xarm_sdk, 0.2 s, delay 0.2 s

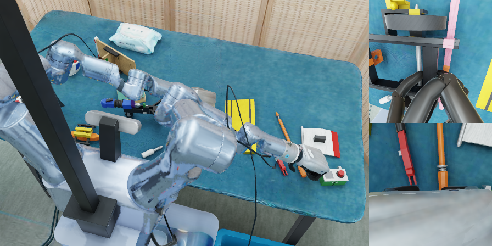R 297 -481 48, 25 18 -95, 37 -92 -8, 32, tips -8 96 116, -25 121 141, -25 80 84, -39 82 69, -57 80 62. L 416 -114 55, -6 21 -98, 20 -96 -21, 20, tips 25 95 111, 55 112 138, 46 80 85, 53 84 62, 67 80 48. Camera -353 -277 1058, 57 15 -80, 27 -96 1
right.set_servo_cartesian([297.5, -481.3, 47.8, -175.3, -17.2, 20.6])
right.set_gripper_position(256)
right.move_thumb(-7.9, 96.2, 116.0)
right.move_index(-24.9, 120.7, 141.2)
right.move_middle(-24.6, 80.5, 83.6)
right.move_ring(-39.2, 82.0, 69.1)
right.move_little(-56.7, 80.0, 61.6)
left.set_servo_cartesian([415.8, -114.4, 55.1, -167.6, 0.9, 12.1])
left.set_gripper_position(165)
left.move_thumb(24.6, 94.6, 111.2)
left.move_index(55.1, 111.6, 137.9)
left.move_middle(46.2, 79.9, 84.7)
left.move_ring(53.1, 84.2, 61.8)
left.move_little(66.8, 80.2, 48.3)

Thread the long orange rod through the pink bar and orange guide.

right.set_servo_cartesian([303.4, -492.0, 45.5, -178.5, -15.6, 24.5])
right.set_gripper_position(309)
right.move_thumb(-7.8, 96.4, 115.7)
right.move_index(-24.9, 120.4, 141.1)
left.set_servo_cartesian([415.7, -114.4, 55.1, -167.6, 0.8, 12.1])
left.set_gripper_position(0)
left.move_thumb(24.8, 94.5, 111.5)
left.move_index(55.1, 111.4, 137.8)
